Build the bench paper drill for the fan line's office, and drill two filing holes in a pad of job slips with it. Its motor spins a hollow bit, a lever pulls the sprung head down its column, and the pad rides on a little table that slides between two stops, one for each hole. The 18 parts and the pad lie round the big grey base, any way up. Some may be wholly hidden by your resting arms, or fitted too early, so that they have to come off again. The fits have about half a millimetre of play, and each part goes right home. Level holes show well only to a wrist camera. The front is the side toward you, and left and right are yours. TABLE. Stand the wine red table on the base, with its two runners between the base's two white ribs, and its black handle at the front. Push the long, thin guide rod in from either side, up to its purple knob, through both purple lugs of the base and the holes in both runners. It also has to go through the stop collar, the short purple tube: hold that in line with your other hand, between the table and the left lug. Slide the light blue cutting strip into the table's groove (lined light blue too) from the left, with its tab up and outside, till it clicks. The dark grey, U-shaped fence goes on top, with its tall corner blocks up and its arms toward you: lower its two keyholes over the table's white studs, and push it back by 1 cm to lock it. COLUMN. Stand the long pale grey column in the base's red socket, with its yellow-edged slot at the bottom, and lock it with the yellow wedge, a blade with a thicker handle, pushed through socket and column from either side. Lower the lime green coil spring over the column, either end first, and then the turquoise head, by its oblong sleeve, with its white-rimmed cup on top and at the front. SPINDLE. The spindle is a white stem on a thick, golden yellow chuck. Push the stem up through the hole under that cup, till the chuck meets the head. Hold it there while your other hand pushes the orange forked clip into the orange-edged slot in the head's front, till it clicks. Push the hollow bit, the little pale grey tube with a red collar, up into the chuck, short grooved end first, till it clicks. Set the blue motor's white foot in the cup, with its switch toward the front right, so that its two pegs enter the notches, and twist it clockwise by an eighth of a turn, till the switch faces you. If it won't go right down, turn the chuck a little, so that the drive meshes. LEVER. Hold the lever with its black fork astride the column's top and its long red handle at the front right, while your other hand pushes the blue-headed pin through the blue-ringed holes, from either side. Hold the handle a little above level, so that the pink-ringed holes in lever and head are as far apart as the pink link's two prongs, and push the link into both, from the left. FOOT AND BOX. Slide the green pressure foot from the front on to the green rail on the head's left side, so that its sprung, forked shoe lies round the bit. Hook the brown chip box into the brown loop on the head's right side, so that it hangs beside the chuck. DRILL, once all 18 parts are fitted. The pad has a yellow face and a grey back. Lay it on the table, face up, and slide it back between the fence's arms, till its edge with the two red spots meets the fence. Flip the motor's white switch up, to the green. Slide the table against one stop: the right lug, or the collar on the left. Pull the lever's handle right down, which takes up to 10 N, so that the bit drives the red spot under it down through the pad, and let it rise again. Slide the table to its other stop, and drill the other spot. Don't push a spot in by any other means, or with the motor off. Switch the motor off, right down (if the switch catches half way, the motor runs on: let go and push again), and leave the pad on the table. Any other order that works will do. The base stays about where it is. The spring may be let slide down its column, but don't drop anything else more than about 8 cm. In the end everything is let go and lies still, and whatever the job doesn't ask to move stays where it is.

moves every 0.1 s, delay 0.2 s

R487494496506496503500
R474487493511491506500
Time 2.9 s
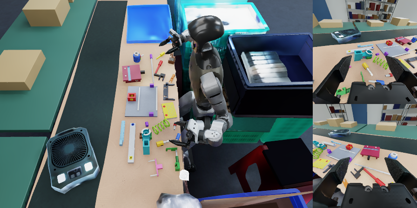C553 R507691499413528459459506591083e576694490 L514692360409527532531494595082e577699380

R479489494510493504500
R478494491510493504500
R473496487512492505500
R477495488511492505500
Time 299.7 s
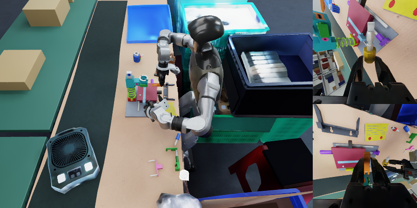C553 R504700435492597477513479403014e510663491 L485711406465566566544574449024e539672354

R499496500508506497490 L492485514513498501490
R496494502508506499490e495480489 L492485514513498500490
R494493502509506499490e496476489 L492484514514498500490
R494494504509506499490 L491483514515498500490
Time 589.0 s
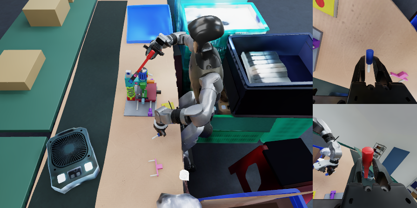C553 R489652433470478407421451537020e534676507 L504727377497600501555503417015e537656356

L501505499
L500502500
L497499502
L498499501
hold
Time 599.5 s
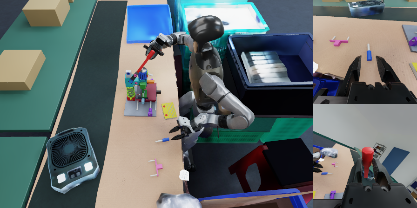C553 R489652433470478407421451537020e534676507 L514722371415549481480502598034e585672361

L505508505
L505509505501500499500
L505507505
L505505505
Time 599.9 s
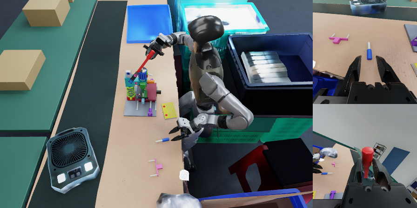C553 R489652433470478407421451537020e534676507 L514724370416550479477501597034e586674362

L504502506
L504501506
L504501506
L504501506
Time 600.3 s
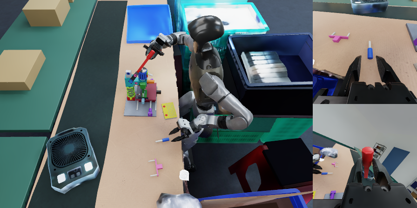C553 R489652433470478407421451537020e534676507 L514725370416549479476501597034e586675363

L503500505
L502500503
hold
hold
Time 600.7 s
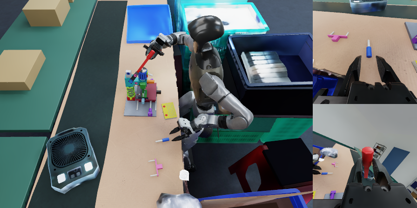C553 R489652433470478407421451537020e534676507 L515726371416550480478501597034e586675363

hold
L495503499
L489506498501500499500
L487509497
L492511496501499497500
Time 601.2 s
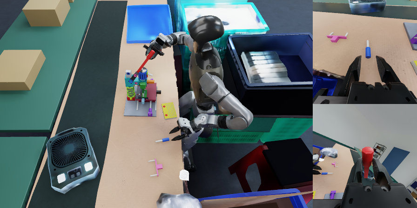C553 R489652433470478407421451537020e534676507 L512725372415549481479501598034e585676363

L492510496
L492510496
L494508496
L495508496
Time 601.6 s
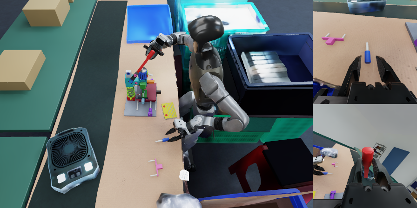C553 R489652433470478407421451537020e534676507 L509728371415550482479501598034e582679362

L494508496
L493508496
L495507497
L498505497
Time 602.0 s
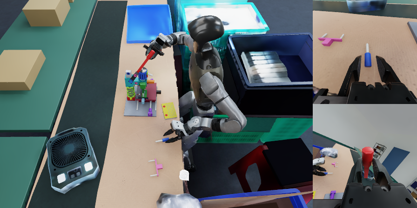C553 R489652433470478407421451537020e534676507 L507729371415550482479501598034e581681362

L500503498
L500502498
L500502498
L500502498501499500466
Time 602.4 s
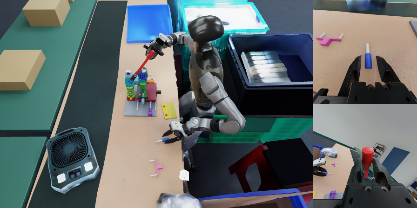C553 R489652433470478407421451537020e534676507 L506730370416550482479501598034e580682362

L500501498500499500466
L499500499500499500480
L499499499500500500485
L499499500500500500485
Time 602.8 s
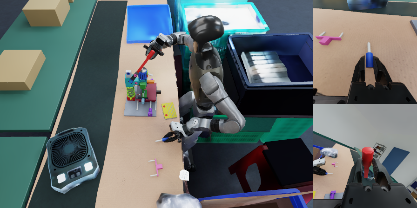C553 R489652433470478407421451537020e534676507 L506731370416551482479500598015e580682362

L500499500500500500485
L503494501
L507490502
L506490502
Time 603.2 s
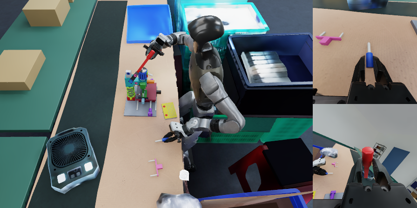C553 R489652433470478407421451537020e534676507 L506731370416551481478500598015e581681362

L505488502
L505486502
L505488502
L500492501
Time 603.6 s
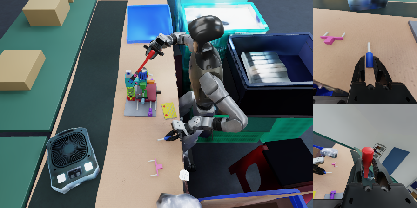C553 R489652433470478407421451537020e534676507 L509728371417553481478501598015e582679362

L498496501
L499498500
L499498501
L499498501
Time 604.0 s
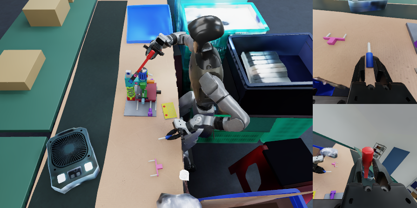C553 R489652433470478407421451537020e534676507 L510726371416552481478500598015e583677361

hold
hold
hold
hold
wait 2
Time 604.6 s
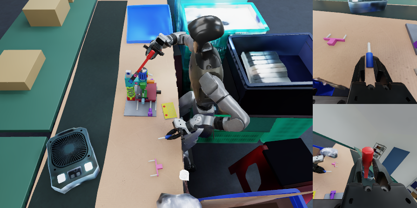C553 R489652433470478407421451537020e534676507 L509726371416551481478500598015e583677361

R501500501501500502490 L498495503498503502490
R501500503503500504490 L495490505496505503490
R501500505504501506490 L493487507495506504490
R500500506505501506490 L493487507495506504490
R500500504504501506490 L494489506496506503490
R501501505505501506490 L492490506495506504490
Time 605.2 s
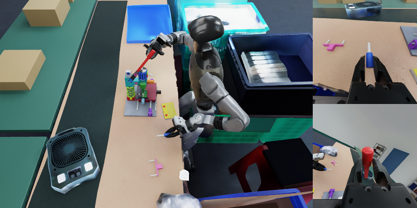C553 R490652434471480406424446535020e535675508 L507722373413547485485504599015e582676360

R501503506505501507490 L491489507494507504490
R501504507506501508490 L491489508493508505490
R500503507506501509490 L492490508493508504490
R501504507507502509490 L491489509493508505490
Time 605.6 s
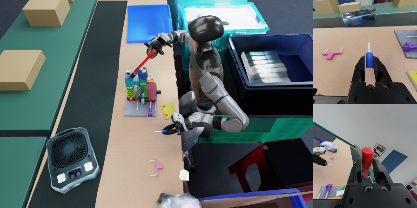C553 R491652435472483405429438532020e536674509 L504718376409541489493510599015e580676359

R501505507507502509490 L491490510493509505490
R501506507507501509490 L491490510493509505490
R500505507506501508490 L491492509494508504490
R500505507506501508490 L491492509494508505490
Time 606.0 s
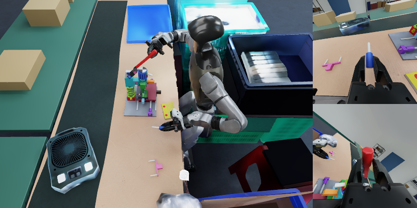C553 R491654438473488405436428528020e538673509 L501714379406534496502518598015e578676358

R501506507506501508490 L491491509493508505490
R501506508507501509490 L491491509492509505490
R501506507506502508490 L492493507493508504490
R501506507506502508490 L491493508494508504490
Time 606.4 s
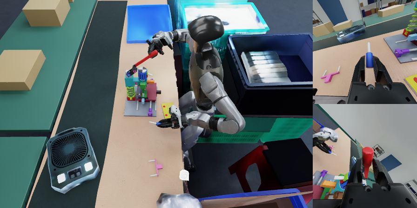C553 R492656440473492404444420522020e539673510 L498710382404528503510526596015e576676357

R501507507506501509490 L491493508493508505490
R500507507507501509490 L490493508492508505490
R500506507506501508490 L492494506493507504490
R500507507506501507490 L491494506493507504490
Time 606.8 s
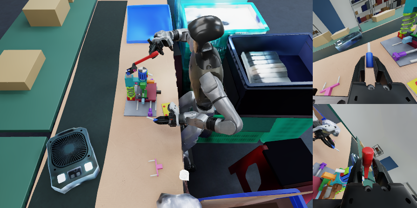C553 R492658442473497404453413516020e541673510 L494707386403522511518534592015e573676356

R501508507506501508490 L491494506492508504490
R501509508506502509490 L489493507492508505490
R501508507505502508490 L491494506493507504490
R500508507505501508490 L491494506493507504490
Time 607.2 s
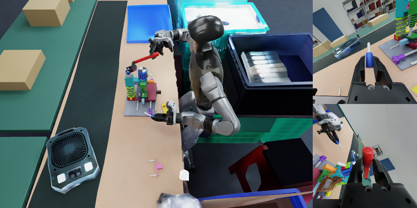C553 R493661444472501404461409511020e542673510 L492704389403518519524541588015e570676355

R500509507505501508490 L491494506492507505490
R500512507506501508490 L489493507492508506490
R501511506505501507490 L490494506493506505490
R500506504503501504490 L491494506493507504490
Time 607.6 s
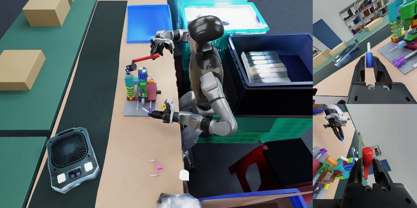C553 R493665446471505405472404504020e543675510 L488701392405513528530551581015e567677354

R499502502 L490494507492507505490
L489493507492508505490
L490494505493506505490
L490494505493506504490
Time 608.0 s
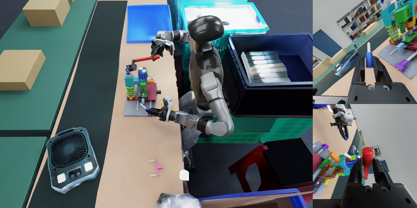C553 R494666447470507405476403501020e544675510 L485698396407509536535559573015e563677353

L489492506493507505490
L488491507493508506490
L490493505494507505490
L490493506493507505490
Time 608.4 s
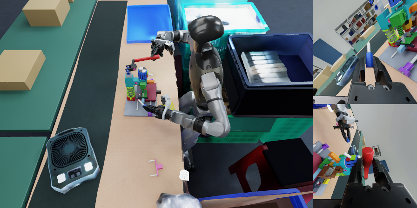C553 R493666447470507405476403501020e544675510 L482695399411507545538566565015e560678353

L489492506493507505490
L487491507492508506490
L489493505494506505490
L489492505494506506490
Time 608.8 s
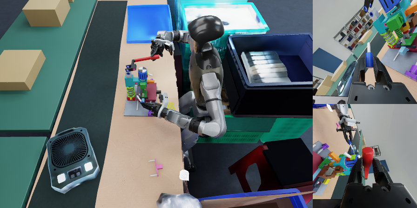C553 R493666447470507405475403501020e544675510 L479693403416506553540574555015e556678353

L488491506494507506490
L487490507493507507490
L489492505494506505490
L489492506494506505490
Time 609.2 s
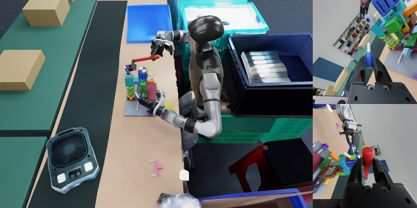C553 R493666447470506405475403501020e544675510 L476690406421505561540580545015e551679354

L487490506494507506490
L486489507494507507490
L488491505495506505490
L488491506495506505490
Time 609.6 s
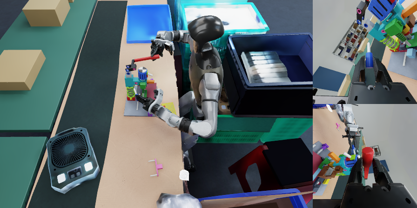C553 R493666447470506405475403501020e544675510 L473688410427505568538586534015e546680355

L488489507494506506490
L487488507494507507490
L488489506495506506490
L488489505495505505490
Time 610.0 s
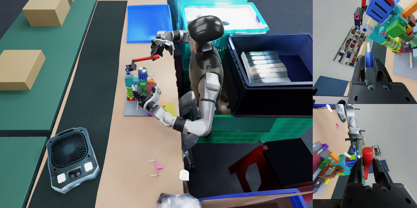C553 R493666447470506405475403501020e544675510 L470686414434507575536590523015e540681357

L488489505496504505490
L488488505496504505490
L489489504497504504490
L490489503497503504490
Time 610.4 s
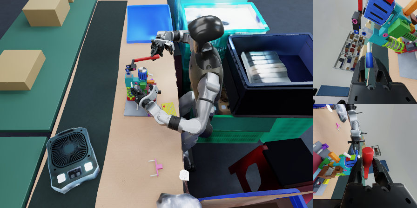C553 R493666447470506405475403501020e544675510 L468685417440509579533593514015e535680358

L491489503498503504490
L492490501500501503490
L492490501500501503490
L492489502500501503490
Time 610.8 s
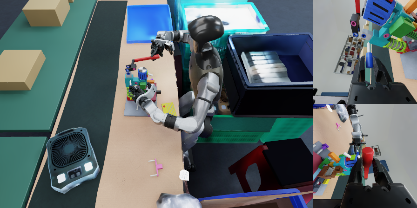C553 R493666447470506405475403501020e544675510 L466684419444511582531595508015e532680360

L492487503500501504490
L493488502500501503490
L493488502500501503490
L492487502500501503490
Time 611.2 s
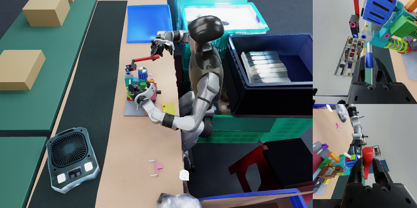C553 R493666447470506405475403501020e544675510 L466684421446512583529595505015e530680361

L492487502500501504490
L492487502500501504490
L492488502500501503490
L493487502501501503490
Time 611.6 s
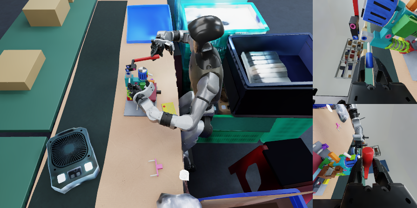C553 R493666447470506405475403501020e544675510 L465683422448513585527596501015e528679363

L493487502501501503490
L493487503501501503490
L493487502501501503490
L493488501
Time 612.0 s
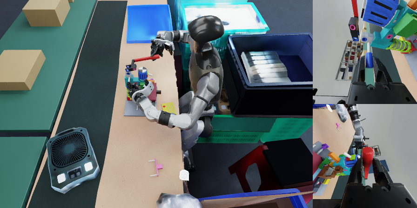C553 R493666447470506405475403501020e544675510 L464682423451514586526597499015e526679364

L494488499502499502490
L495488499502499502490
L495488499502499502490
L495487498502499502490
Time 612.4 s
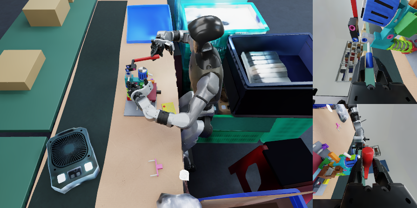C553 R493666447470506405475403501020e544675510 L463682424452515586526597498015e525679364

L496490498502499502490
L497492499
L498494500
L499496500
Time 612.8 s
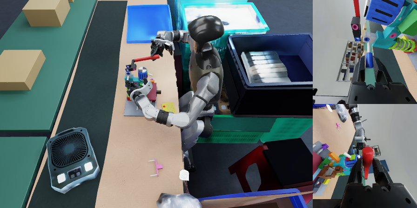C553 R493666447470506405475403501020e544675510 L462680424451514586524597498015e524678365

hold
hold
hold
hold
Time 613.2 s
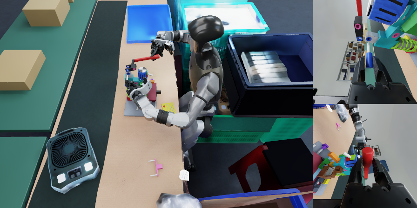C553 R493666447470506405475403501020e544675510 L462679424451513586524597499015e524678365

R501501501
R501501501499499500490
hold
hold
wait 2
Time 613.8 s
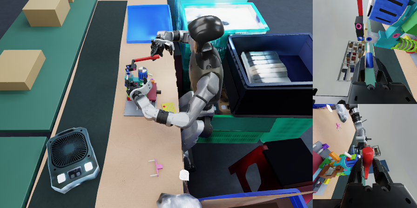C553 R493667448470506405475403502020e544676510 L462679424451513586524597499015e524678365

R500500499
R500501499
R500505500
R500510500
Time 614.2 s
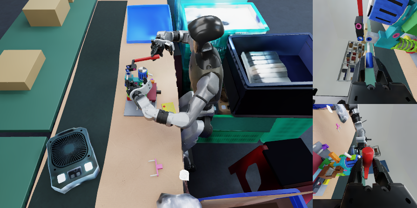C553 R493666447470505405475403502020e544676510 L462679424451513586523597499015e524678365

R499513500
R499513500
R499511500
R500508500
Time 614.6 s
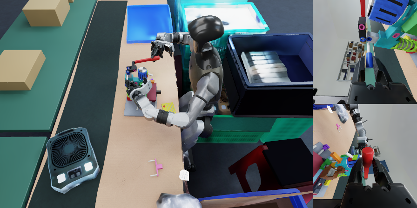C553 R493669447471504405475403503020e544678509 L462679424451513586523597499015e524678365

R500507500
R500507500
R500509500
R500508500
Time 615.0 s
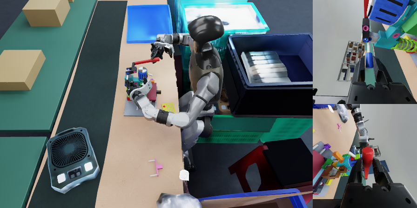C553 R493671447471505405475403503020e544679509 L462679424451513586523597499015e524678365

R500506500
R500504500
R500503500
R500503500
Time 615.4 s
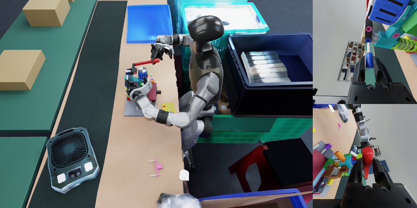C553 R493672447471505405475403502020e545680508 L462679424451513586523597499015e524678365

R500502500
hold
hold
hold
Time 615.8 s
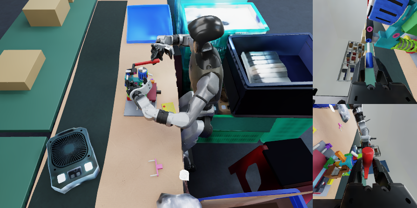C553 R493673447470505405475403502020e545680508 L462679424451513586523597499015e524678365

L501501500
L502501501499500499490
L501501501
L501502500
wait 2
